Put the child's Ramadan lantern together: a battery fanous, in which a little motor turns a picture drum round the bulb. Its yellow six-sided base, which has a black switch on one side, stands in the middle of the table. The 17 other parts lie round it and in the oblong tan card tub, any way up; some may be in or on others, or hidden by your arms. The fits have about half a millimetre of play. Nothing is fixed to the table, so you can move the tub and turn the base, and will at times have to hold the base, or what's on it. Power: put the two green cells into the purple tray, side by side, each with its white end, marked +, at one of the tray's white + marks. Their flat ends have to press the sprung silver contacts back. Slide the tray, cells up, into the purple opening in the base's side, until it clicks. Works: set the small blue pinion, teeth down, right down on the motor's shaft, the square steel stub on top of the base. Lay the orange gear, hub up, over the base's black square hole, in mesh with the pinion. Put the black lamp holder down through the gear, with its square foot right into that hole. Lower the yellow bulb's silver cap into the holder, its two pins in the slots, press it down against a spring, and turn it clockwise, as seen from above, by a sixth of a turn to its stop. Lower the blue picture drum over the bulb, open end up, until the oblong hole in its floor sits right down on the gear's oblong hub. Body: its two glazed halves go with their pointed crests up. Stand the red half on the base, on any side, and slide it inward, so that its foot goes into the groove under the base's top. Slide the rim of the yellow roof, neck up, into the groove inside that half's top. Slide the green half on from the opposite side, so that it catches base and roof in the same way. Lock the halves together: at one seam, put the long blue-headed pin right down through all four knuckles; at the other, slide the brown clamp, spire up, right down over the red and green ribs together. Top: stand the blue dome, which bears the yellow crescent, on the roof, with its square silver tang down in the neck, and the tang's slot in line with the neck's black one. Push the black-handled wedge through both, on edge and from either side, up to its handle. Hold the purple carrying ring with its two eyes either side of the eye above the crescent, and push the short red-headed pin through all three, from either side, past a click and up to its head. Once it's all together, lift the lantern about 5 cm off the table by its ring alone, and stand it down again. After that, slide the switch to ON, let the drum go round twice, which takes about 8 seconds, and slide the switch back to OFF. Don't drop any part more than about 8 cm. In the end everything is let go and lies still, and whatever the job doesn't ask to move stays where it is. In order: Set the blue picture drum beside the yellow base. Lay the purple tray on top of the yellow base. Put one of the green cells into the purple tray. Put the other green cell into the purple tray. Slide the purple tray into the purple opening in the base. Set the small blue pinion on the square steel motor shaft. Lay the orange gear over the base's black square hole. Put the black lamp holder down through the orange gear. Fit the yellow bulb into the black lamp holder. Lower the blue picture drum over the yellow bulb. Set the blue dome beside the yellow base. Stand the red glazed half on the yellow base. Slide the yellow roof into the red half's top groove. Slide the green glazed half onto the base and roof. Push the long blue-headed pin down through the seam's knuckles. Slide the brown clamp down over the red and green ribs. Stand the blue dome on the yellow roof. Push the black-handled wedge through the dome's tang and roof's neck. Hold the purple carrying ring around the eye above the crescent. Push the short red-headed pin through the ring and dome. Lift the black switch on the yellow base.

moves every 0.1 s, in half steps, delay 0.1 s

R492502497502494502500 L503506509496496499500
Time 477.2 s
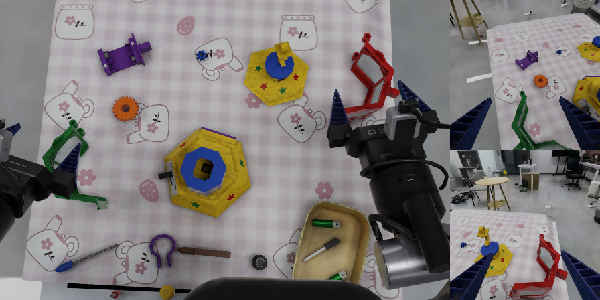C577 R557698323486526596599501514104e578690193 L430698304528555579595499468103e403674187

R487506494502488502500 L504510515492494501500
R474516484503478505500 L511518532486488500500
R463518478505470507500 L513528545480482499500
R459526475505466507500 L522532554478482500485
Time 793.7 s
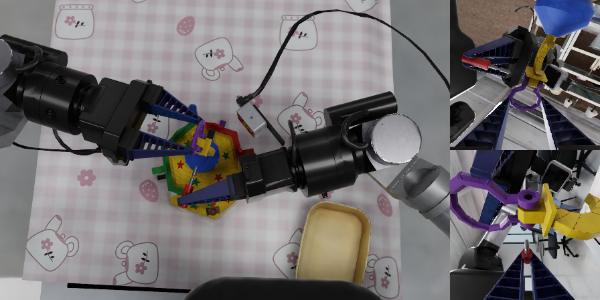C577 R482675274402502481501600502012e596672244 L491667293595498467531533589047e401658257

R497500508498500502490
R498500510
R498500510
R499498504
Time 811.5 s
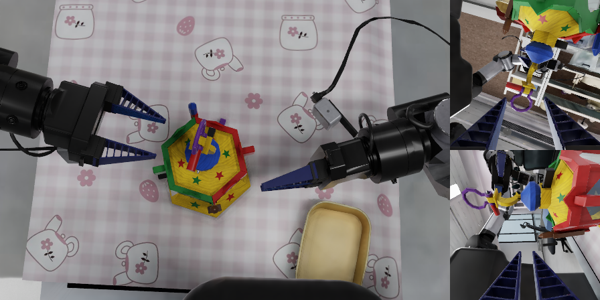C577 R512692281402500481500600499019e599672240 L477677295595521475518531593058e394654251

R513540482 L475562490511490534493
R506522489 L472566485510490536490
R501508496 L472564483510492536493
L472564485510492536491
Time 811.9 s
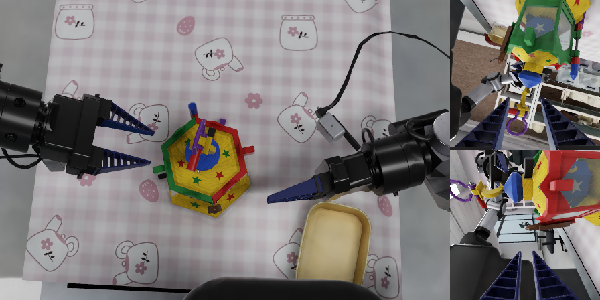C577 R515699277402500481500600498019e599674237 L472689294587546485503525597046e387646245

L472564485510490536494
L472562485512490536491
L472562483510492536493
L472562483511492534493
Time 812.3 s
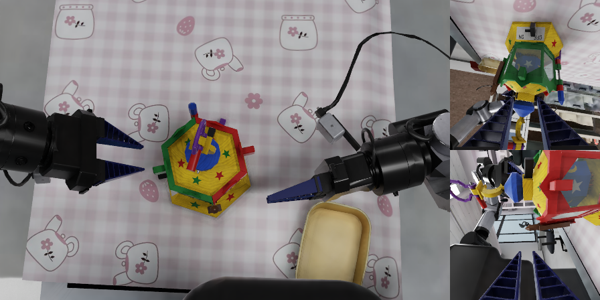C577 R515699277402500481500600498019e599674237 L467700293575566496492516598037e383638240

L472562485513492534500
L480564487509492532500
L492564489508494526500
L497540491506498513500e502518500
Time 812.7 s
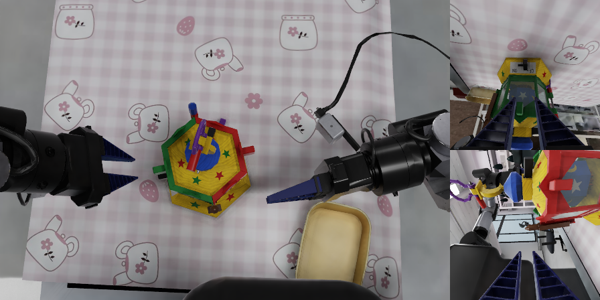C577 R515699277402500481500600498019e599674237 L461713291556583507482505598030e381632238

L509532495501500504500e504530503
L512538504501498504500
L510538502
L506530501501500504500
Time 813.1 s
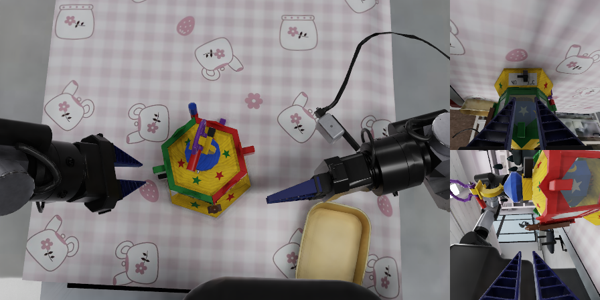C577 R515699277402500481500600498019e599674237 L464721290551586510480501598030e382637239

L504526503
L502518500
L500516502
L500516502
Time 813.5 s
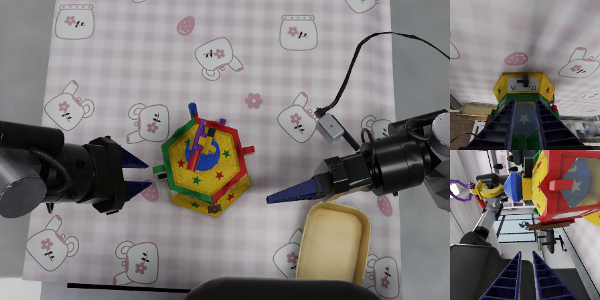C577 R515699277402500481500600498019e599674238 L465725291550586510480500598030e384641241

L502516502
L500514502
L500514502
L499514504
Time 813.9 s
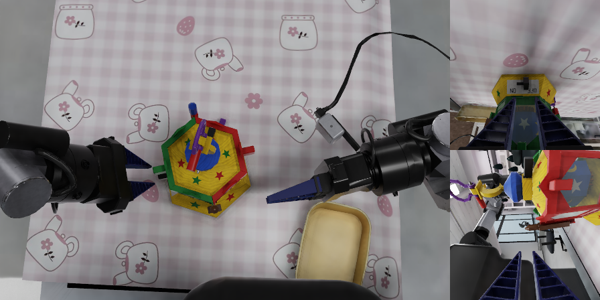C577 R515699277402500481500600498019e599674238 L466727291550586510480500598030e384643241

L500514502
L498510502
L496508501
L496506501
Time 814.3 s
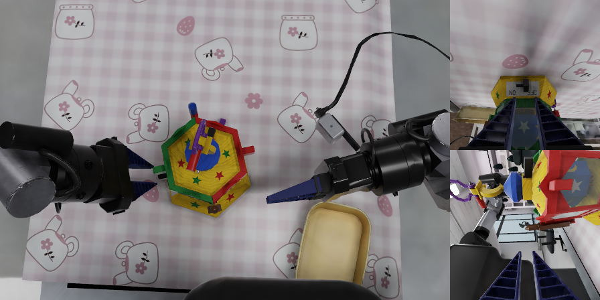C577 R515699277402500481500600498019e599674238 L467728291550586510480500598030e385644242

L496506501
L496504501
L496504501
L496506501
L496506499
L496506499
L494506499
L494506499
L496504499
L496504499
L502516502
L508528503
L504522501
L502520502
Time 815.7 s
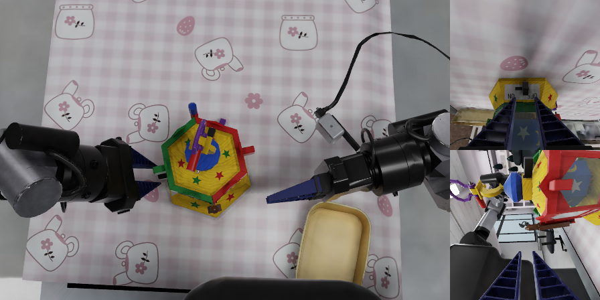C577 R515699277402500481500600498019e599674238 L469731291550586510480500598030e386647243

L503522505
L506522503
L504520503
L502516502
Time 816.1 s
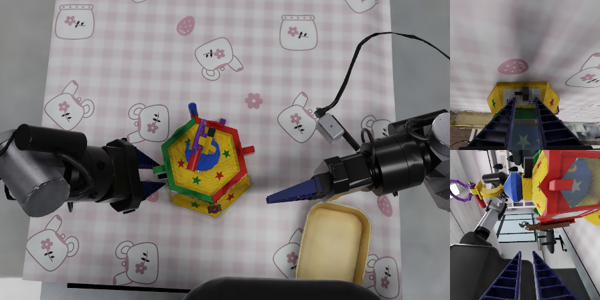C577 R515699277402500481500600498019e599674238 L470734292550586510480500598030e387649243

L498512502
L498512502
L500514502
L500514502
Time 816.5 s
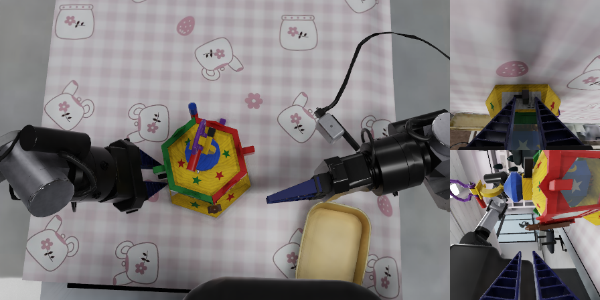C577 R515699277402500481500600498019e599674238 L471736292550586510480500598030e388651244

L500514502
L498510502
L496506501
L496506501500498502469
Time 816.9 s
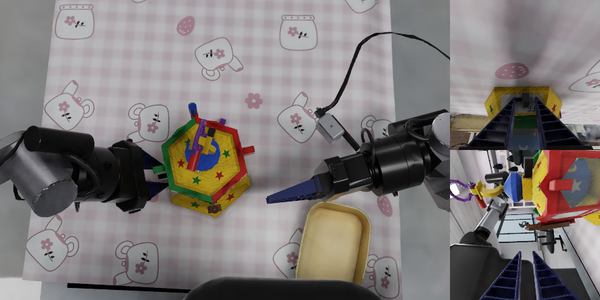C577 R515699277402500481500600498019e599674238 L472737292550586510480500598030e389652244

L496506501500498502469
L496504499500500502484
L496504499500500502490
L496506499502500502490
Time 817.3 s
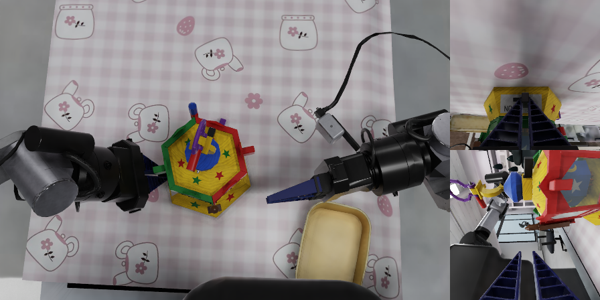C577 R515699277402500481500600498019e599674238 L472737292550586510480500598010e389652244

L496506499502500502490
L496504499
L496504499
L496504499
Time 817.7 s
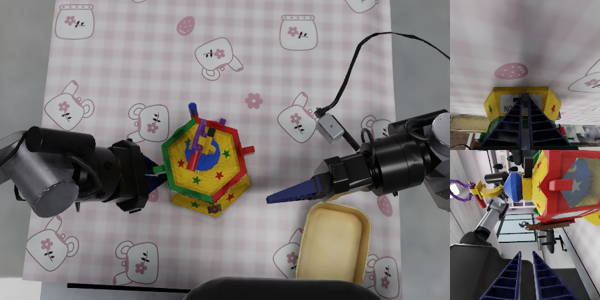C577 R515699277402500481500600498019e599674238 L472737292549586510480500598010e389652244

L496504499
L496504499
L496504499
L496504499
L496504499
L498504500
L498504500
L496504499
L496504499
L498504500
L498506498
L496508497
L499508492
L500508486
